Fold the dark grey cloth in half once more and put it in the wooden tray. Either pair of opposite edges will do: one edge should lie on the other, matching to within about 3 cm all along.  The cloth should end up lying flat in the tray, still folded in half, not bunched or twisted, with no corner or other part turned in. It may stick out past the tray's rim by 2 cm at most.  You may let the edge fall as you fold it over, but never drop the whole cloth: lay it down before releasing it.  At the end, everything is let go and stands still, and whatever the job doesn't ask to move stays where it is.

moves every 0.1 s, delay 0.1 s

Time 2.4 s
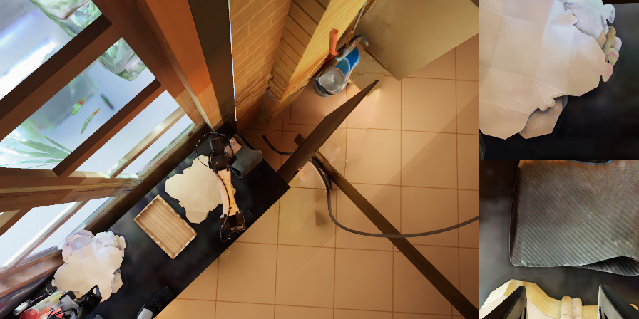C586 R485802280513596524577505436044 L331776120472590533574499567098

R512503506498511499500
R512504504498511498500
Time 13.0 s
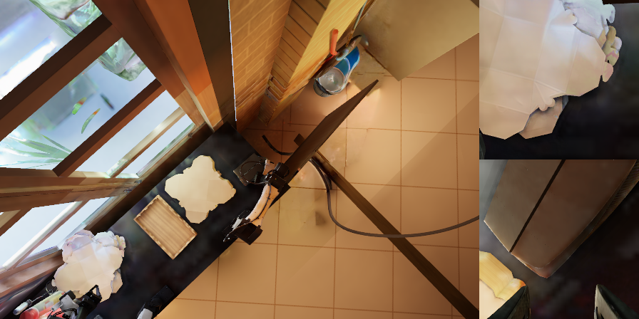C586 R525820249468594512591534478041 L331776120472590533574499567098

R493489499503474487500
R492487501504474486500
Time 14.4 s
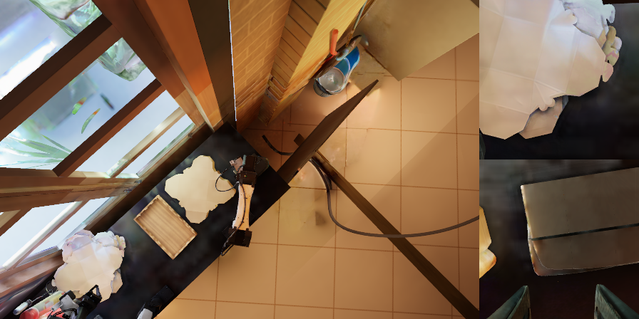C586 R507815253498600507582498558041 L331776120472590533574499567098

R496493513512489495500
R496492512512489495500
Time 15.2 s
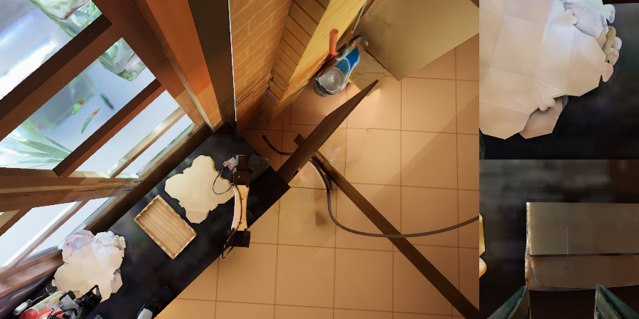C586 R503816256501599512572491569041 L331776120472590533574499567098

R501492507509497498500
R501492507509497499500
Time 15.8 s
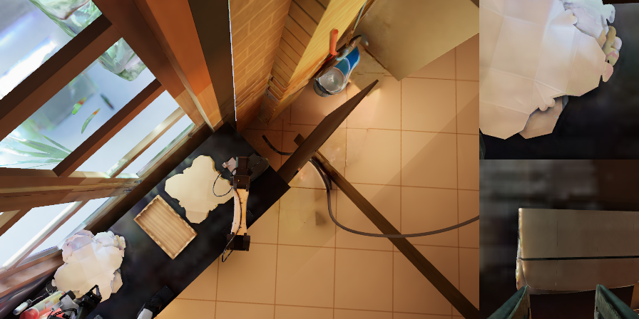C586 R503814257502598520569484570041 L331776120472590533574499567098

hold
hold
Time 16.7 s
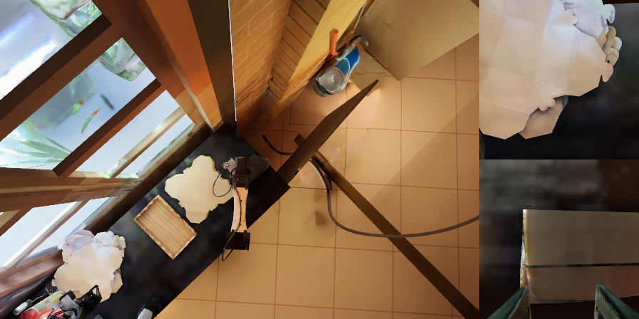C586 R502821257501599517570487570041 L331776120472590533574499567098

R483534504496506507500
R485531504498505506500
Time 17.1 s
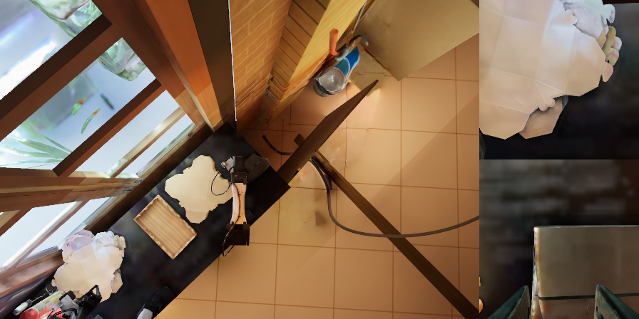C586 R499830257499599513573492568041 L331776120472590533574499567098

R490523503498503505500
R490519503499502504500
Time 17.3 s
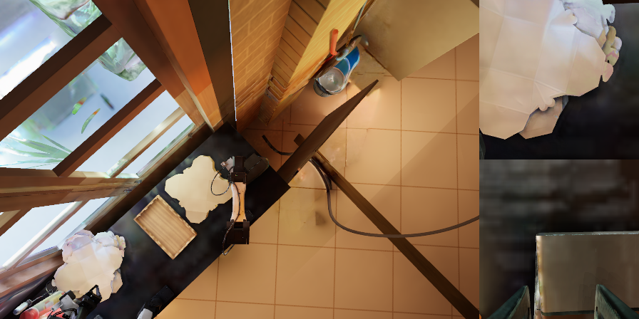C586 R498833257498599513573492568041 L331776120472590533574499567098

R491517502499502504500
R492517501498502504500
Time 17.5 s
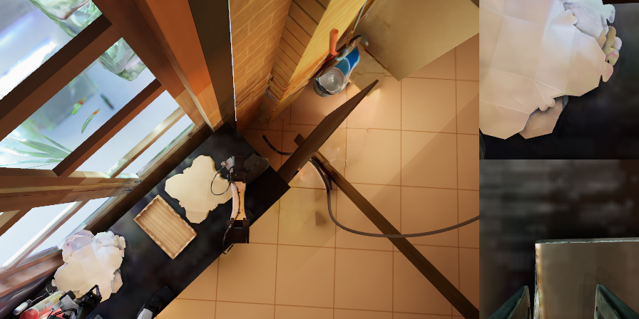C586 R498836257498599514573492567041 L331776120472590533574499567098

R492517500498502504500
R492516500497502504500
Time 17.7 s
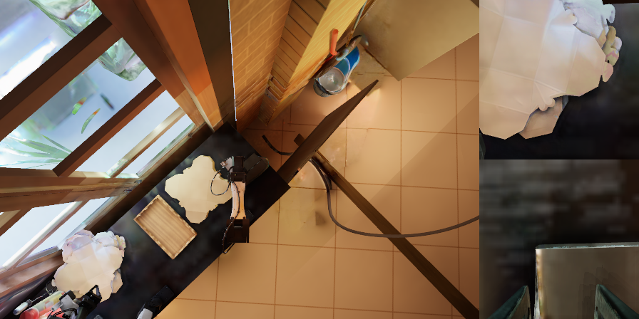C586 R497838258498599514573492567041 L331776120472590533574499567098

R493516499497502504500
R493516499497502503500
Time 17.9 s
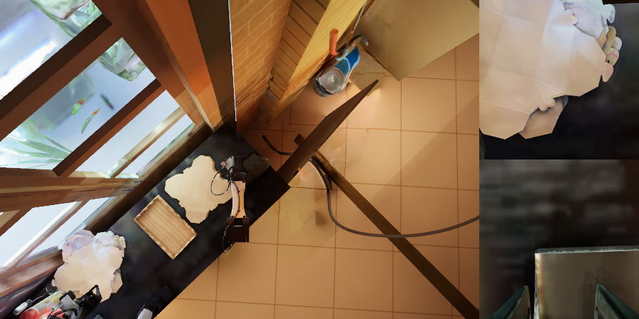C586 R497839258498599514574492567041 L331776120472590533574499567098

R493514498497502503500
R493511498497502503500
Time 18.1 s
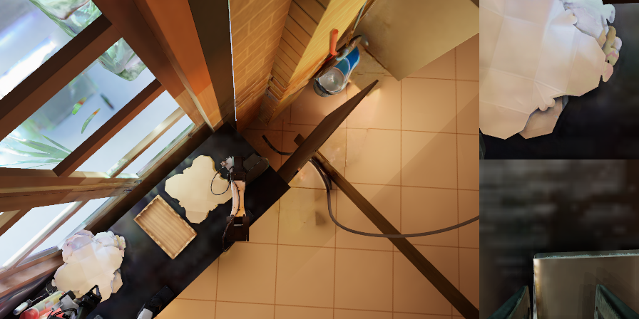C586 R497840258498599514574492567041 L331776120472590533574499567098

R494508498497502503500
R494508497497502503500
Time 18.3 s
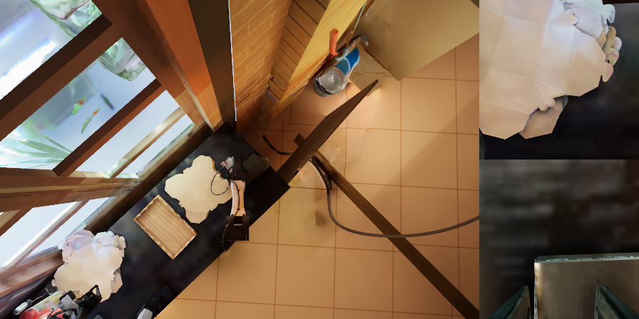C586 R497841258498599515574492567041 L331776120472590533574499567098

R494508496497501503500
R495507496497501503500
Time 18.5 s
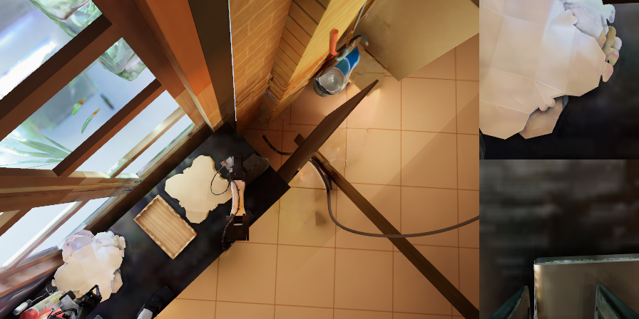C586 R497841258497599514574492567041 L331776120472590533574499567098

R496505496497501503500
R497503496498500502500
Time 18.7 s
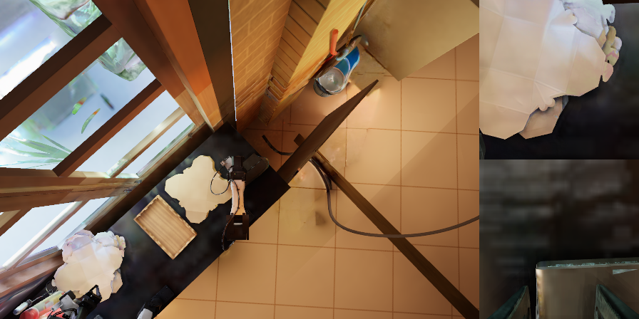C586 R496842258496599514575493566041 L331776120472590533574499567098

R498502497
R499501497
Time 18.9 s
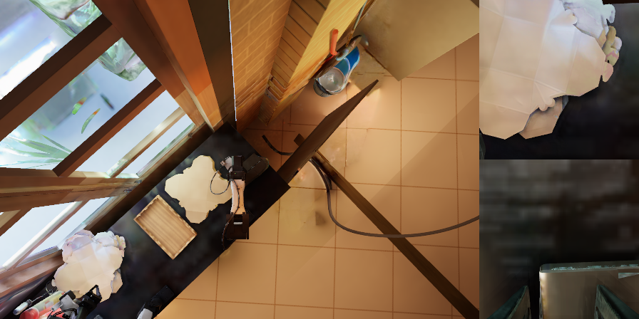C586 R496843258495599513575495566041 L331776120472590533574499567098

R499500498
hold
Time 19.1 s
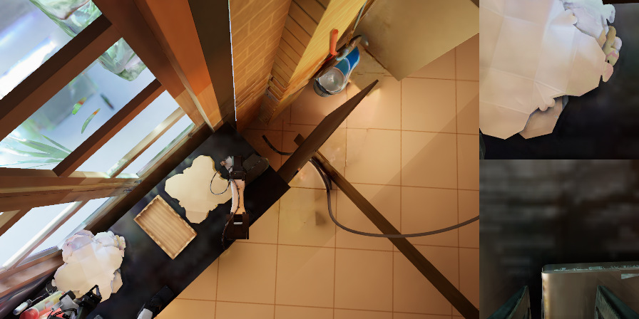C586 R495843258495599513575495566041 L331776120472590533574499567098

hold
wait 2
R501500500500500500460
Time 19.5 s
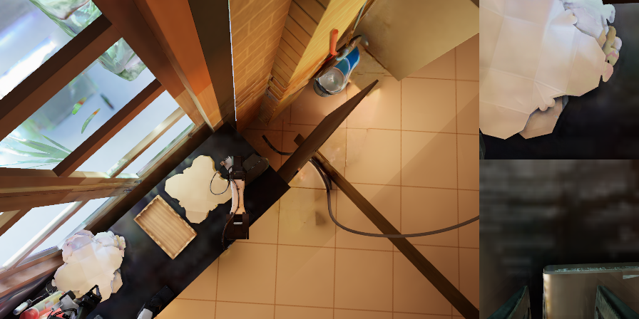C586 R495843258495599513575495566041 L331776120472590533574499567098

R501499500500500500460
R502500500500500499482
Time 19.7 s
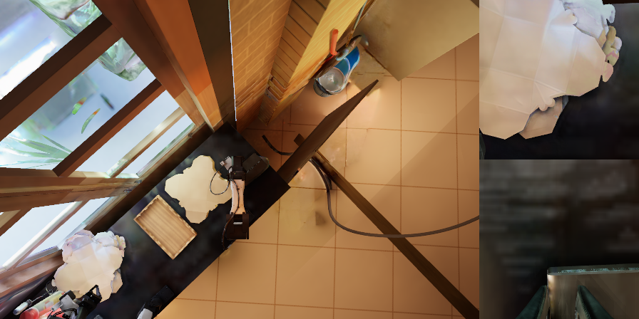C586 R495843258494599513575496566014 L331776120472590533574499567098

R502500500500500499492
R502499500500500499492
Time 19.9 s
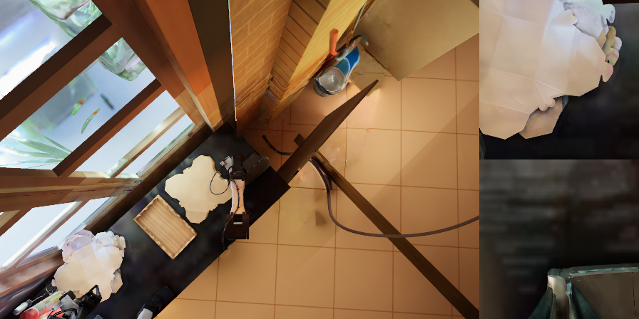C586 R495843258494599513575496566009 L331776120472590533574499567098

R502499500500500499492
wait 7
R504478504503495500492
R506456507506490501492
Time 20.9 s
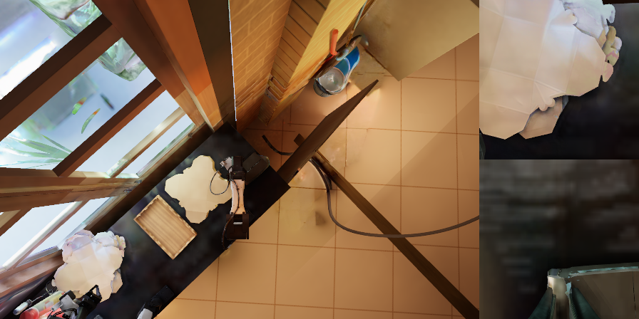C586 R495843258494599512574496567009 L331776120472590533574499567098

R506436510509485501492
R504421513514483502492
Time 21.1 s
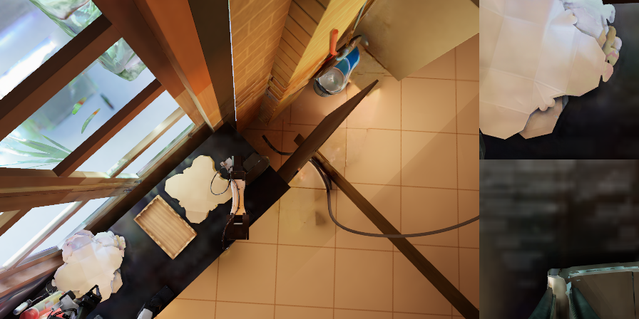C586 R496841257495599511573497569009 L331776120472590533574499567098

R497417509514481503492
R491419503512480504492
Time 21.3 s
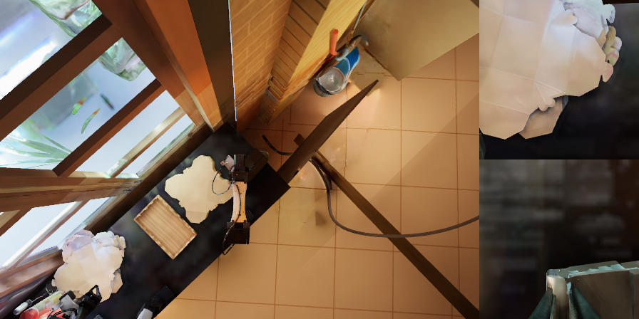C586 R498827261494598519567490574009 L331776120472590533574499567098

R484421500510479504492
R480421498510480504492
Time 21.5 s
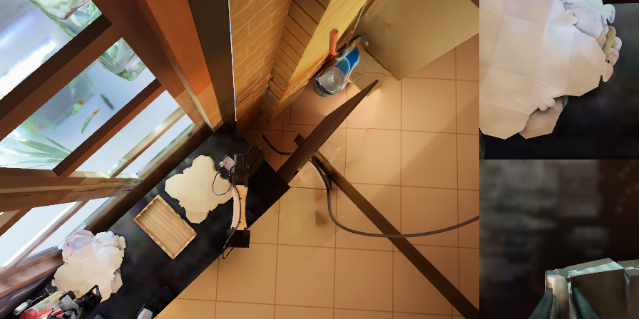C586 R497815262492597524560486579009 L331776120472590533574499567098

R478428493510479505492
R476436488509479505492
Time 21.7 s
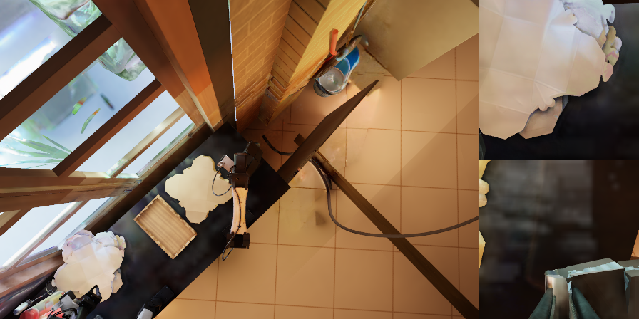C586 R496805263489596526554483583009 L331776120472590533574499567098

R467446477508478506492
R459451470508477507492
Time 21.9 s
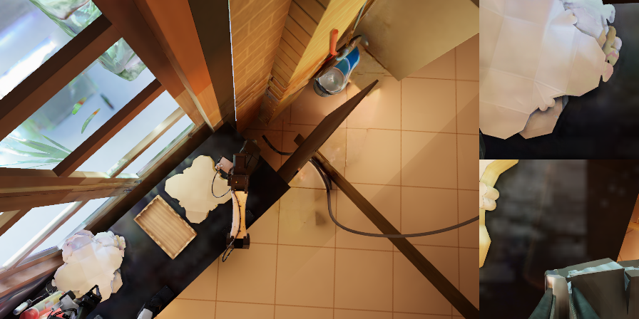C586 R493797262485595528547481586009 L331776120472590533574499567098

R456458465508479507492
R458461466508481507492
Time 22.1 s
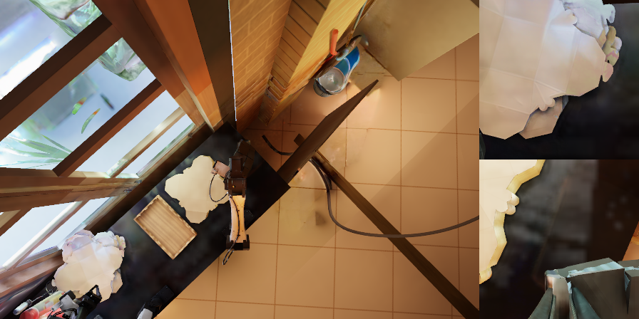C586 R488792258481594527538481591009 L331776120472590533574499567098

R460465468508484507492
R471471478507488506492
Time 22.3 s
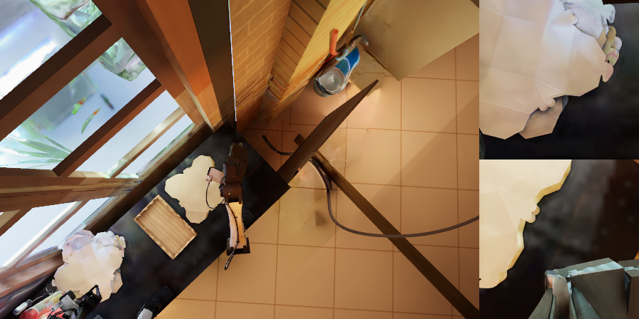C586 R483788253478594527531481593009 L331776120472590533574499567098

R470475478507489506492
R468475477507489506492
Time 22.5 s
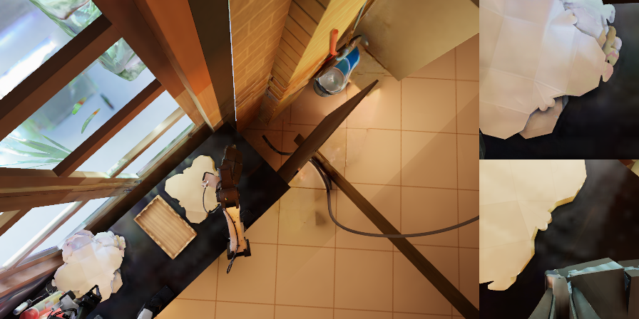C586 R477785248474593525524481595009 L331776120472590533574499567098

R462474472507487507492
R472477479507491507492
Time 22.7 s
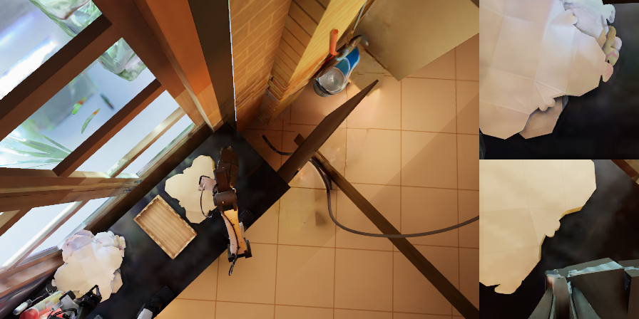C586 R472784244472593524517480597009 L331776120472590533574499567098

R474479479506491507492
R470481477505490507492
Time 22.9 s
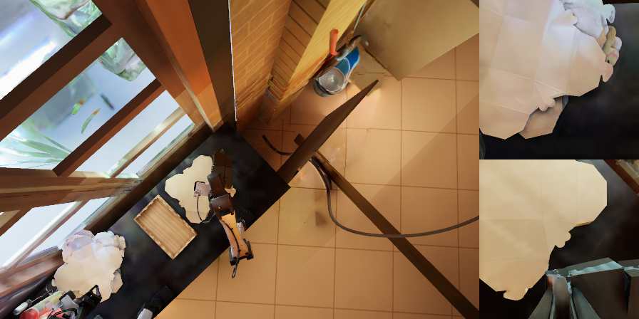C586 R468783240470592523511479597009 L331776120472590533574499567098

R467482476505489506492
R466482473505487506492
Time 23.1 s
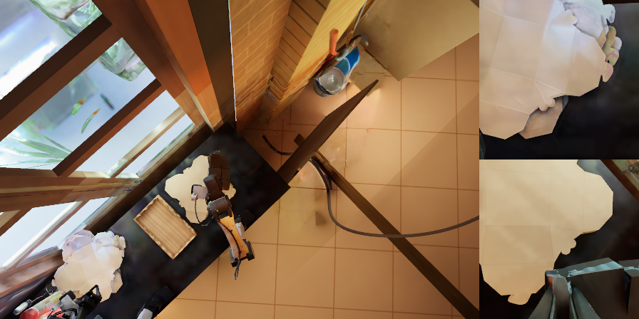C586 R464782237468592521505479598009 L331776120472590533574499567098

R467482473505487506492
R471482477505489506492
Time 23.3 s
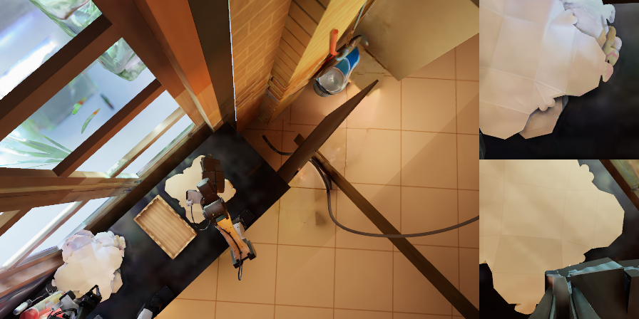C586 R459781232465592518496480598009 L331776120472590533574499567098

R470482476505489506492
R469481476505488507492
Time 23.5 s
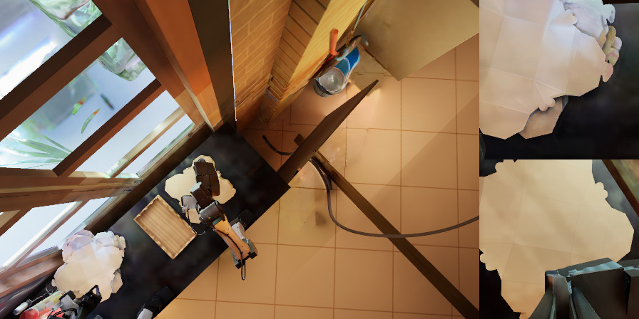C586 R455781228464592515490480597009 L331776120472590533574499567098

R470482478505488507492
R469482478504488507492
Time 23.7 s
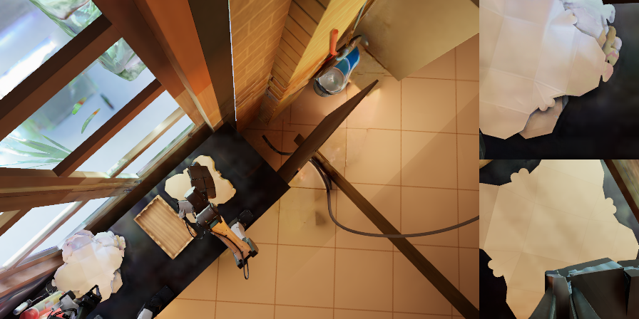C586 R449781223463592512481480596009 L331776120472590533574499567098

R466483477504487507492
R466484479503488507492
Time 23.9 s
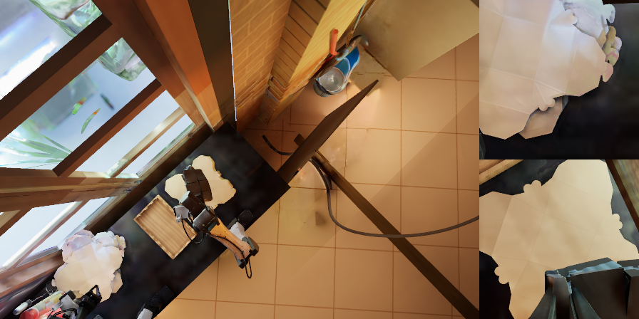C586 R446780219462592510475480595009 L331776120472590533574499567098

R464487479502487506492
R464488481502487506492
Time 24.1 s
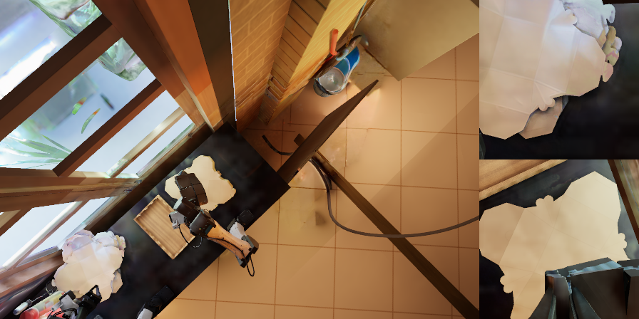C586 R441779213460592505465480592009 L331776120472590533574499567098

R464487481503487507492
R473486489503491508492
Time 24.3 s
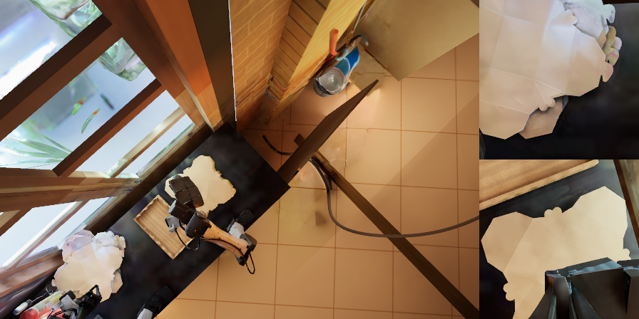C586 R436779209461592501458481588009 L331776120472590533574499567098

R475486492503493508492
R475485494503493509492
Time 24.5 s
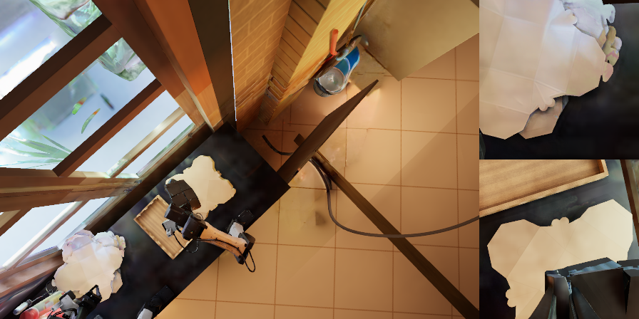C586 R434780207461592499453481586009 L331776120472590533574499567098

R473485492503492509492
R475486493503493509492
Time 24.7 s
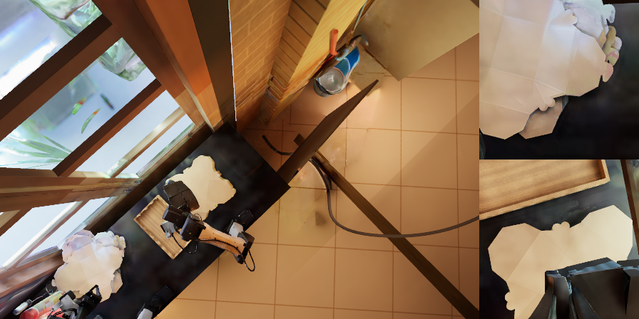C586 R432780205461592498450481585009 L331776120472590533574499567098

R476485494503494509492
R477485496503494509492
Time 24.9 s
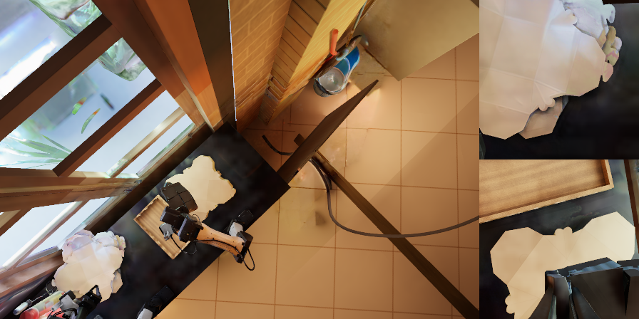C586 R431780203462592496448482583009 L331776120472590533574499567098

R478485497502494509492
R479486497502494509492
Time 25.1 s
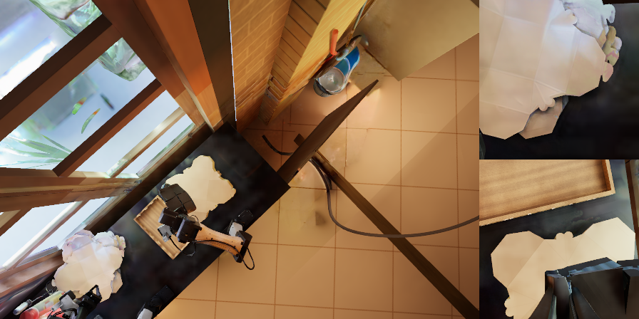C586 R429779202462592496446481582009 L331776120472590533574499567098

R479486495502494509492
R480486495502494510492
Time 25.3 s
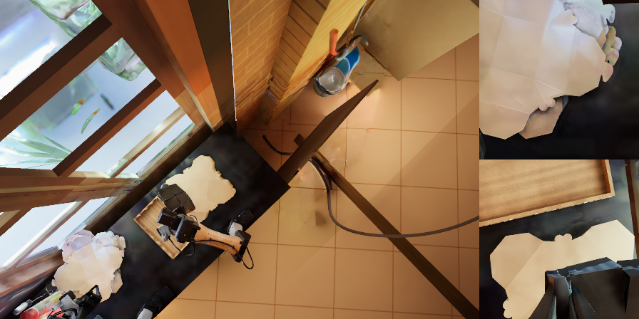C586 R428780202462592495445482582009 L331776120472590533574499567098

R482485497502495510492
R484485499502496510492
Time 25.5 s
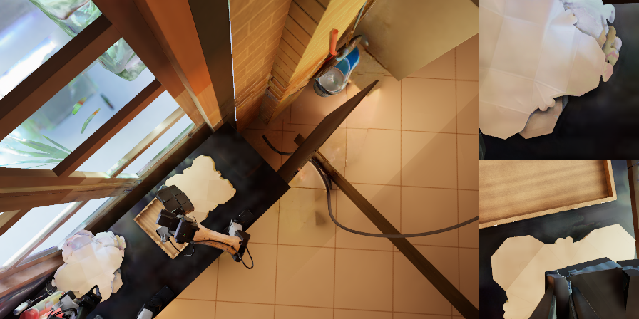C586 R428780201462592495443482580009 L331776120472590533574499567098

R484485500502497510492
R484485500502497510492
R484485500502497510492
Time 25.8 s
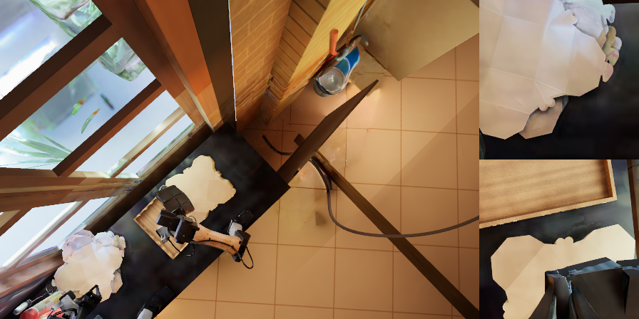C586 R428780201462592495443482580009 L331776120472590533574499567098

R485487499501497509492
R489491499501498506492
